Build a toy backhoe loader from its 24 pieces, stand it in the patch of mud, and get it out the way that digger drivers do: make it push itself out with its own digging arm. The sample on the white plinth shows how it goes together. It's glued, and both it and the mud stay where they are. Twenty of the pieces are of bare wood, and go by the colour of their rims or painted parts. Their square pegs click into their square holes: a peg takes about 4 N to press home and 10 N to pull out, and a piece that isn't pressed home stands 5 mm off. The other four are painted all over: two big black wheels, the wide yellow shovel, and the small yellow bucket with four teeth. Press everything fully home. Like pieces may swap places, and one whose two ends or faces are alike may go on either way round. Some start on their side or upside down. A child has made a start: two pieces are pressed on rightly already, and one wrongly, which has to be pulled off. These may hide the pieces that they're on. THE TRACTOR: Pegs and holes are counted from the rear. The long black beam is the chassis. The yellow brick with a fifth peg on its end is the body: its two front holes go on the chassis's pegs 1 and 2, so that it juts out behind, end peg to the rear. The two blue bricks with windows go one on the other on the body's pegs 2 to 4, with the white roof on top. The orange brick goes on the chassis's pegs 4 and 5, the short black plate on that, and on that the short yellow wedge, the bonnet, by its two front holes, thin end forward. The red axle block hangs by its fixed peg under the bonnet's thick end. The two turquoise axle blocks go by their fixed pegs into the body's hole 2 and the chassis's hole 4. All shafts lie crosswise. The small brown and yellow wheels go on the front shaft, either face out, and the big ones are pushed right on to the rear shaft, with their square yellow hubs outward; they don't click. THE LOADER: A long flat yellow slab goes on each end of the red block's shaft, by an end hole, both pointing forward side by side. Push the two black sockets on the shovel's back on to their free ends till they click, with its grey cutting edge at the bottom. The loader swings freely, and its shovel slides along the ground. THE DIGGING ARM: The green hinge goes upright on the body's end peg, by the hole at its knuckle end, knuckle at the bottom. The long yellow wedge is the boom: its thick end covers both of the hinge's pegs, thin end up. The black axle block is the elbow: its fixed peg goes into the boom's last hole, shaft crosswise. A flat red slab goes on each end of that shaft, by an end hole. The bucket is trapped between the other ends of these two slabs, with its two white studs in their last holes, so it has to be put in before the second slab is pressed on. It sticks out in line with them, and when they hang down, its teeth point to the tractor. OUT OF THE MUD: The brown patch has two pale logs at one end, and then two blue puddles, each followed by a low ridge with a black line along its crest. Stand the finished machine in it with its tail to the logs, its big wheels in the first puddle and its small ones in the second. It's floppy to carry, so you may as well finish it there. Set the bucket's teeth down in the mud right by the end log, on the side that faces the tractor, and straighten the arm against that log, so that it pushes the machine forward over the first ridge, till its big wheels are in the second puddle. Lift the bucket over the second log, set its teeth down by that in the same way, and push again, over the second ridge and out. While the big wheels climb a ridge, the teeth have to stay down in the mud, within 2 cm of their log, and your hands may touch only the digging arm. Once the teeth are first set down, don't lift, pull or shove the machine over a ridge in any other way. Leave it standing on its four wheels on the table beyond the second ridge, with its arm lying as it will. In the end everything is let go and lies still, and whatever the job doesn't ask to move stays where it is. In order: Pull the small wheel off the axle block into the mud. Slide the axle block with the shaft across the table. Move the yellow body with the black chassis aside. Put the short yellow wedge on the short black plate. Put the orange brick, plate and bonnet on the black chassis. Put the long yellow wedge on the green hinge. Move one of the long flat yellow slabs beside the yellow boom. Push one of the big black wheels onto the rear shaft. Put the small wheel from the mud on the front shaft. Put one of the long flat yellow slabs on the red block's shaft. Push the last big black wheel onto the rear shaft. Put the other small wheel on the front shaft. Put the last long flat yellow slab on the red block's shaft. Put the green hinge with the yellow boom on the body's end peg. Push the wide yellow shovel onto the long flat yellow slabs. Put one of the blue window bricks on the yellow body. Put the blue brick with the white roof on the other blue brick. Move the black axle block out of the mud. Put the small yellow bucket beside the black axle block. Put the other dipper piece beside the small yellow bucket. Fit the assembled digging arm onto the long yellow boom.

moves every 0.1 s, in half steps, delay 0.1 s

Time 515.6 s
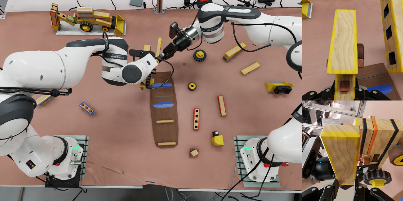C572 R504706369420513442503598518031e635644333 L487726367509585551599497486032e401602284

R502504496 L498496500
L498496500
L498496500
hold
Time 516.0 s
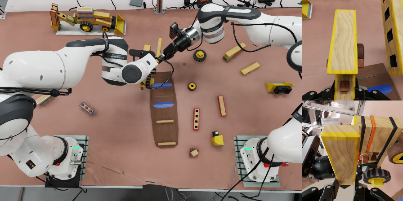C572 R504706369420514442504598518031e635643333 L487726367509585551599497486032e401602284

hold
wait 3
R496508504498502500490
R492516506
R486528510
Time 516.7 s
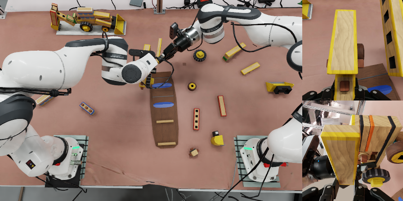C572 R504706369420514442504598518031e635643333 L487725367510585552599497486032e401602283

R480536512496502500490
R474540514494502502490
R472536516494502504490
R470532520494502504490
